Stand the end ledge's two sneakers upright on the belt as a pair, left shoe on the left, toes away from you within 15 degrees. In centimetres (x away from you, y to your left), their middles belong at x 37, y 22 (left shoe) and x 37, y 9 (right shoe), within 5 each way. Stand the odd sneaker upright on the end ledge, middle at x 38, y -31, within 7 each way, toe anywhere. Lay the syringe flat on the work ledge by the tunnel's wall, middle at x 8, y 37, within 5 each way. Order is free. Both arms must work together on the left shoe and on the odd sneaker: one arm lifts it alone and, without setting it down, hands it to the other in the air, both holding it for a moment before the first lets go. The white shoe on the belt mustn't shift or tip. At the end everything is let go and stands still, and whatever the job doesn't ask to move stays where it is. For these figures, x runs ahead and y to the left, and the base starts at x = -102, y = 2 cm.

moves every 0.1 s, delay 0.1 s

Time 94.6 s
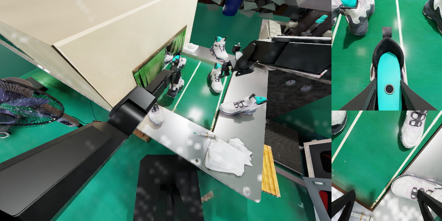C561 R591593359496596528598498519091e625516284 L519621386536568564588499453031e456580292

R546513489501478498500 L484520477495500505490e482510489
R550513489498479497500 L481526476493500506490e481509489
R550512490496480495500e506504492 L481525479493501506490
R550510489495481494500e502504497 L483524481494499504490
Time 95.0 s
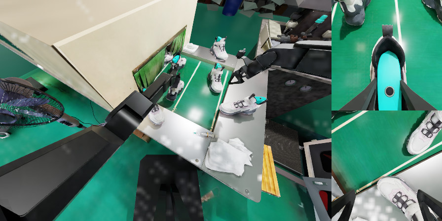C561 R601596354485596524581498558091e631515277 L517624379534572561587499451031e452584289

R545511489494481494500 L484523484494499504490
R544512488494480492500 L485521485495499504490
R541510490494479492500 L487518490496499504490
R534508492495478492500 L488517492496499504490
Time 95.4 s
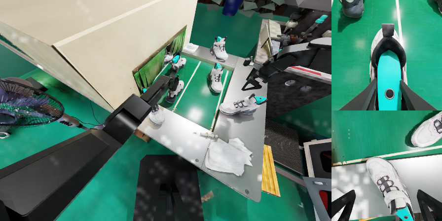C561 R615599347486598511555499583091e631516277 L515627376534574559587499451031e450586287

R532504495497478492500 L489516494496499503490
R530501493497478492500 L490516494497499503490
R527501494497479493500 L489516494497499503490
R520499496498479494500 L490516493496499504490
